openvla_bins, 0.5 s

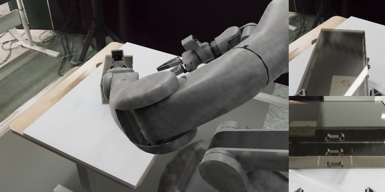R 71 -98 1257, -86 40 33, 0 -64 77, 68. L -98 -68 1072, -11 -11 99, 99 -8 10, 71. Camera 811, 1 -77 -64

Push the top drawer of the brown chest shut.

134 129 129 128 128 128 149 129 131 120 126 128 127 152
